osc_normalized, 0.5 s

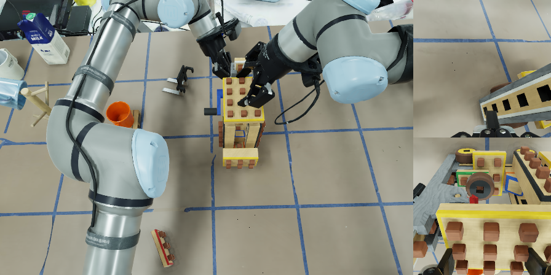R 553 -83 254, 4 51 -86, -100 3 -3, 77. L 686 -74 105, -50 -42 -76, -87 27 41, 0. Camera 177 -20 802, 42 4 -91, -2 -100 -5

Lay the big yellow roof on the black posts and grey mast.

[-0.003, 0.000, -0.027, 0.000, 0.000, 0.000, 0.16, 0.000, 0.000, 0.000, 0.000, 0.000, 0.000, 1.00]
